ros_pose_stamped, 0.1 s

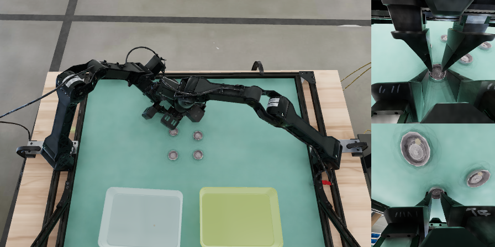R 204 62 23, 18 26 -95, -84 54 -1, 17. L 209 72 11, -45 -69 -57, -85 53 3, 35. Camera -300 12 1017, 41 1 -91, 0 -100 -1
right_pose: {position: {x: 0.2044, y: 0.0621, z: 0.0228}, orientation: {x: -0.473, y: 0.866, z: 0.072, w: 0.145}}
right_gripper: {position: 0.0173}
left_pose: {position: {x: 0.2091, y: 0.0716, z: 0.0110}, orientation: {x: 0.438, y: -0.771, z: 0.211, w: 0.411}}
left_gripper: {position: 0.0349}

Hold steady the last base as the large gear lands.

right_pose: {position: {x: 0.2032, y: 0.0603, z: 0.0334}, orientation: {x: -0.474, y: 0.865, z: 0.073, w: 0.146}}
right_gripper: {position: 0.0167}
left_pose: {position: {x: 0.2089, y: 0.0715, z: 0.0110}, orientation: {x: 0.437, y: -0.771, z: 0.212, w: 0.411}}
left_gripper: {position: 0.0272}
